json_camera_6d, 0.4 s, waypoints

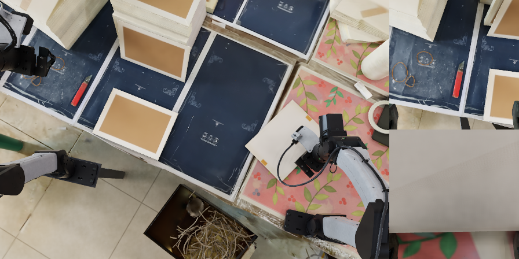R 387 89 1048, 1 18 98, 72 -68 11, 97. L -408 -189 792, 10 -29 95, 97 23 -4, 98. Camera 1062, 0 -17 -99
{"right": {"position": [0.387, 0.089, 1.048], "rotation": [-0.693, -0.707, 0.140, 0.721, -0.684, 0.115], "gripper": 0.097}, "left": {"position": [-0.408, -0.189, 0.792], "rotation": [0.204, -0.930, -0.307, 0.973, 0.226, -0.037], "gripper": 0.098}}

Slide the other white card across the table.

{"right": {"position": [0.361, 0.033, 1.054], "rotation": [-0.901, -0.425, 0.081, 0.433, -0.888, 0.153], "gripper": 0.098}, "left": {"position": [-0.408, -0.189, 0.792], "rotation": [0.203, -0.930, -0.308, 0.974, 0.225, -0.038], "gripper": 0.098}}
